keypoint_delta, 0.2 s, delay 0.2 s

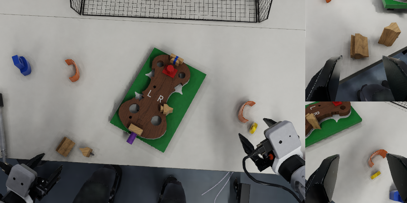R 216 679 98, -40 58 71, 86 -4 51, 59. L -241 774 32, 46 49 74, 85 -2 -52, 48. Camera 823, 0 97 23, 100 0 0

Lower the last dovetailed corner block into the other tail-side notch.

R521490477525488538548491508 L500500500504499497496499501
